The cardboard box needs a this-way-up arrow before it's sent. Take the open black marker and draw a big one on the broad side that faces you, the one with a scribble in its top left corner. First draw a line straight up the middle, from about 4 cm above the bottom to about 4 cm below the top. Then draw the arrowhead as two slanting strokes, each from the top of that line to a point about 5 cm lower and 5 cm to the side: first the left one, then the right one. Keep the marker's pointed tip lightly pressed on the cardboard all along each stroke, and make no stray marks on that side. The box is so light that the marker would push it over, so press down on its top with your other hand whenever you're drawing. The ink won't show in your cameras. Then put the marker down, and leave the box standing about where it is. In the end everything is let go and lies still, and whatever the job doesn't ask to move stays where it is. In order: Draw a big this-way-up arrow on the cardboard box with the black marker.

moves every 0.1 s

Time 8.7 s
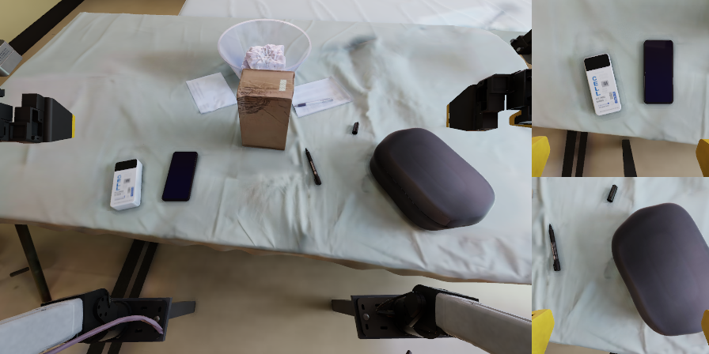C561 R582564308498589546600502501094 L409568304503589546600498498094

R489509500501499499460 L515502504501504498460
R478518501501497499460 L530505508503509495460
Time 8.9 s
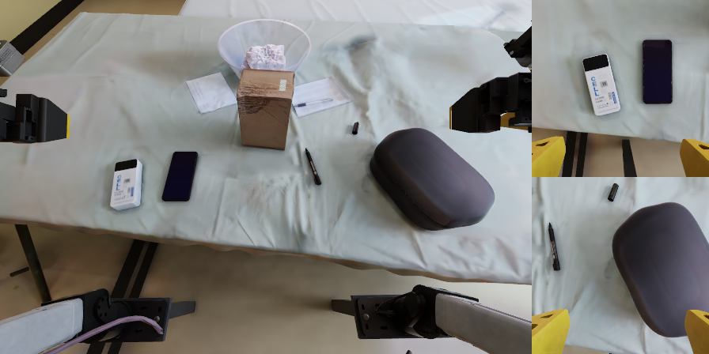C561 R582565308498589546600501501073 L410568305504589546600498497073

R462531503502495499469 L550512519503515492460
R453536505504496499487 L563517524502518489460
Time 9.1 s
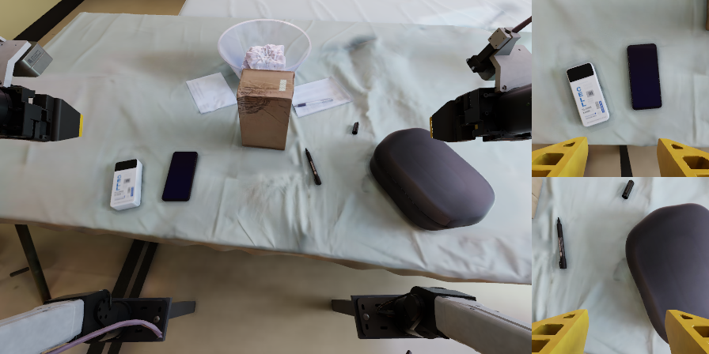C561 R573573310495588547600501510045 L419570309511587548599495486034

R449542505504497500494 L571516526502520488460
R451544506503498500500 L572517524501520487476
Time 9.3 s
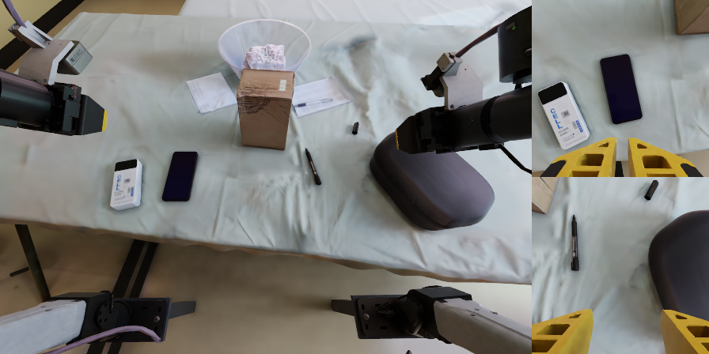C561 R563581311492587548599500516042 L430573314521585548596491474003

R453551508501499500500 L572515522501520487494
R453557510499499499500 L573512520502521486500
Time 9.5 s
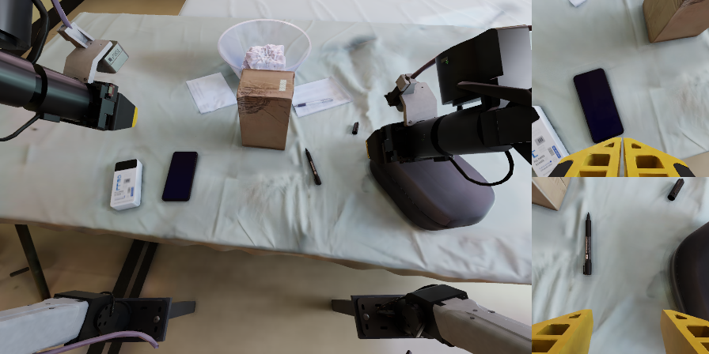C561 R553590313490587549598500520042 L441575319531583547592486463000

R457559511500499499500 L574507522503522486500
R460561512500499500500 L574502522504524486500
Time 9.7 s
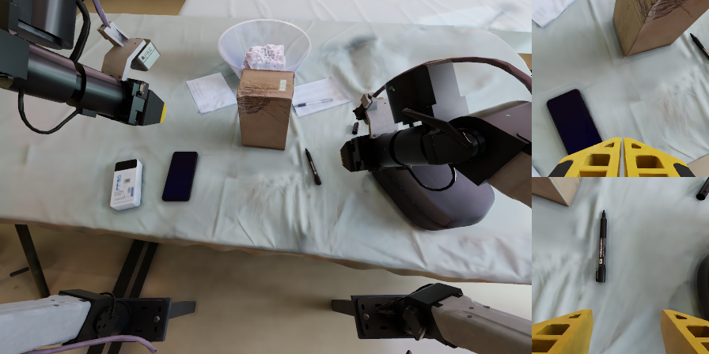C561 R547598315488587549597500523042 L450577322539580545588483455000

R473553511501500500500 L565500519503521488500
R482545511 L556495516503519489500
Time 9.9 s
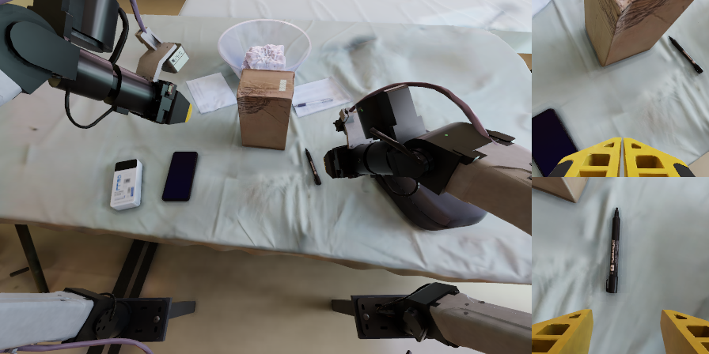C561 R540610317487586549597500526042 L462580327549578539580477445000

R493532508 L542490511504515491500
R498523506499503499500 L533487508505513492500
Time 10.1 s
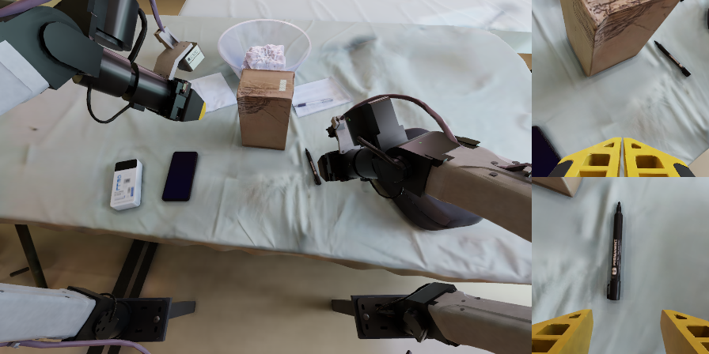C561 R539615318487587548597500526042 L468581328554576536576474440000

R500505505502502501500 L517487503504507494500
R499492506504502502500 L506486500504503496500
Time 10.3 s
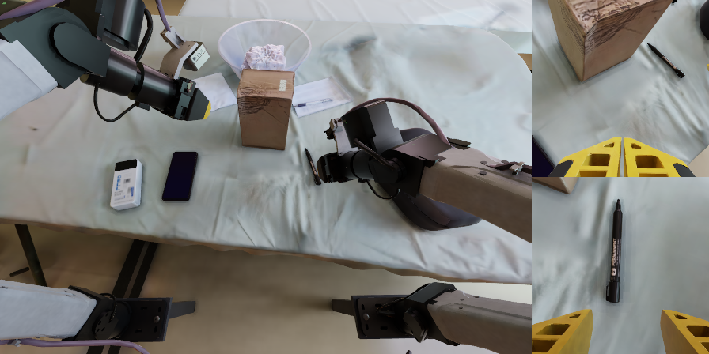C561 R539617319487587548597500525042 L469581329556575534574473438000

R500489505503502502500 L502486500504502497500
R500490505503502502500 L502487500504502498500
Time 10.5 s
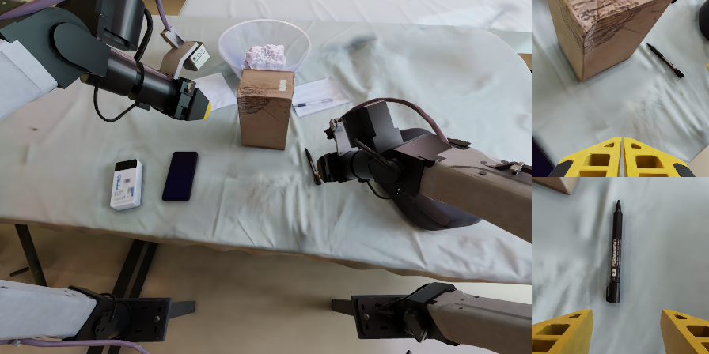C561 R539617319487587549597500525042 L469581329557575534574473438000

R499490505503502502500 L503487500504502498500
R499490504503501502500 L503487499504502498500
R499490504503501502500 L503487500504502498500
R499490504503501502500 L503487500504502498500
R498490504503501502500 L502486500504502498500
R498490504503501502500 L502487500504502498500
R499490504503501502500 L503486500504502498500
R499490504503501502500 L503487500504502498500
R498490504503501502500 L503486500504502498500
R498490504503501502500 L502486500504502498500
R499490504503501502500 L502487500504502498500
R497502506502502501500 L503486500504502498500
R495514508500502500500 L503487500504502498500
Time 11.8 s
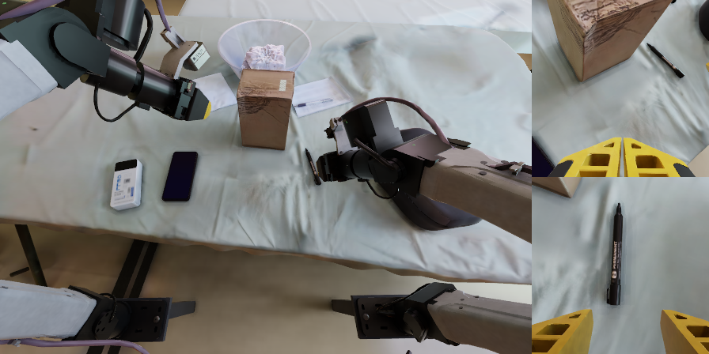C561 R538616320487586550597500525042 L469581329557575534574473438000

R492526512500503499500 L503487500504502498500
R492537513498504498500 L502487500504502498500
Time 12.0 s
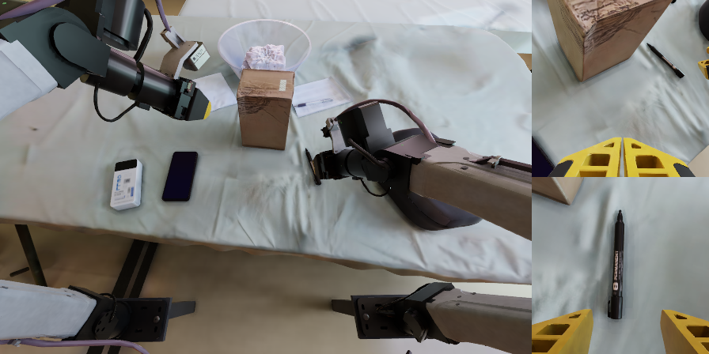C561 R537620323487585551597500525042 L469581329557575534574473438000

R491539514498504499500 L502487500504502498500
R491538515498504499500 L503487500504502498500
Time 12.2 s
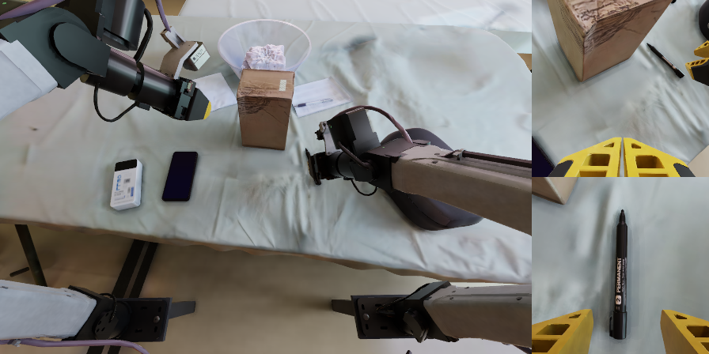C561 R535626326488585550597500523042 L469581329557575534574473438000

R493539511498504499500 L503486500504502498500
R494541508499503499500 L502487500504502498500
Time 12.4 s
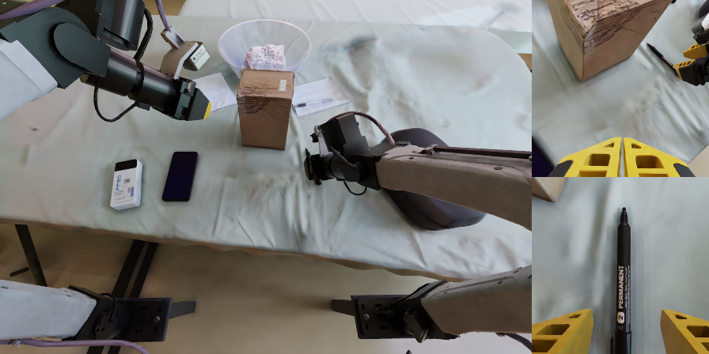C561 R534632329488585550597500522042 L469581329557575534574473438000

R497536504499503499500 L502487500504502498500
R500534498498502498500 L503487500504502498500
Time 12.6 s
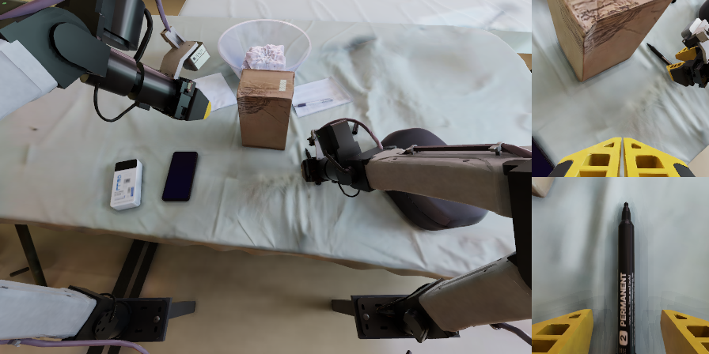C561 R533638330488586550598500522042 L469581329557575534574473438000

R501525496498502498500 L503486500504502498500
R501519496499502498500 L502487500504502498500
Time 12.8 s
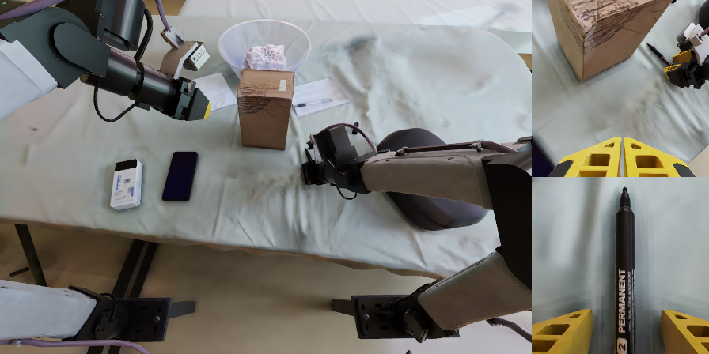C561 R533641330489586550598500522042 L469581329557575534574473438000

R499506501501502500500 L502487500504502498500
R500500503501501500500 L503487500504502498500
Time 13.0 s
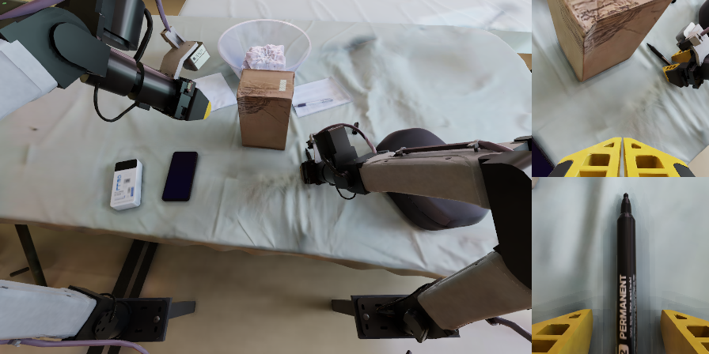C561 R533641330488585551598500521042 L469581329557575534574473438000

L503486500504502498500
L503487500504502498500
L502487500504502498500
L502487500504502498500
L502487500504502498500
L503487500504502498500
L503487500504502498500
L503487500504502498500
L502487500504502498500
L502487500504502498500
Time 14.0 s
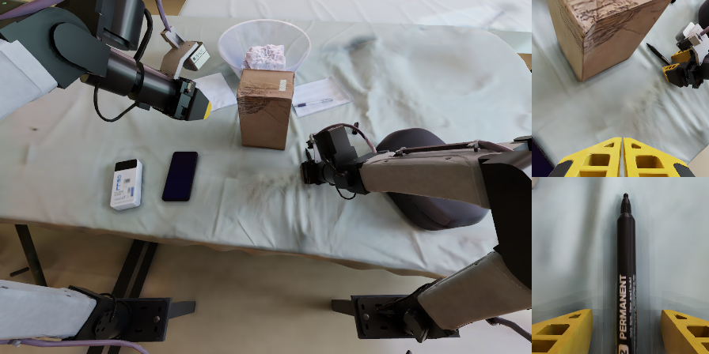C561 R533641330488585551598500521042 L470581329557575534573473438000

L502487500504501498500
L502487500503501498500
L502487500503501498500
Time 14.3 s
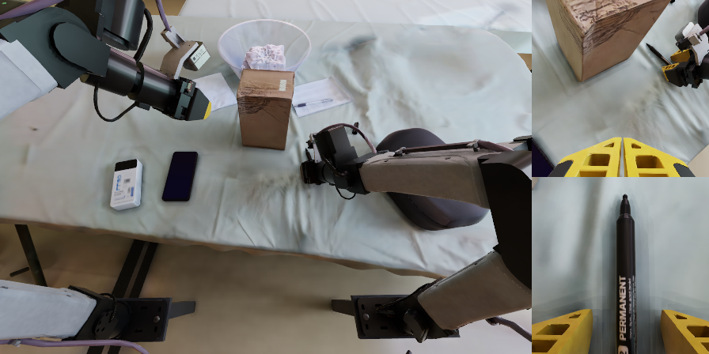C561 R533641331489585552598500521042 L470581329557575534573473438000

R500500500500501500460 L502487500504501498500
R500500500500501500460 L502489500503501498500
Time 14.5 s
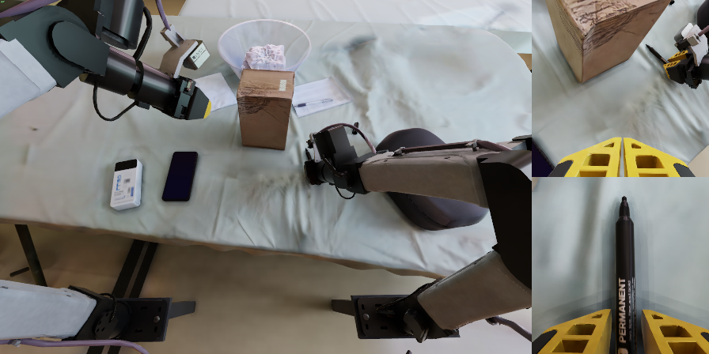C561 R533641331489585552598500520015 L470580329557575534573473437000

R500500499500500500482 L501489500503501498500
R499500499499500500489 L501489500503501498500
